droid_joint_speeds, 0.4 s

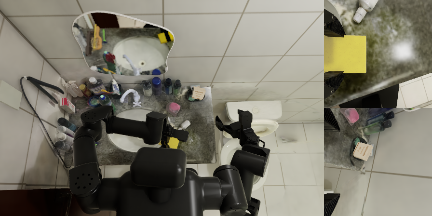R joints 23 -12 -30 -154 1 71 45, 369 -330 226, 78 22 -59, 27 -96 1, 105. L joints -66 19 -96 -119 26 77 -34, 261 -43 62, -9 -18 -98, -95 31 4, 61. Camera 22 -18 1318, 33 1 -94, -1 -100 -1

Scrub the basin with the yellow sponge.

[0.00, 0.00, 0.00, 0.00, 0.00, 0.00, 0.00, 0.00, 0.06, -0.42, -0.10, 0.27, -0.08, -0.02, 0.03, 0.57]
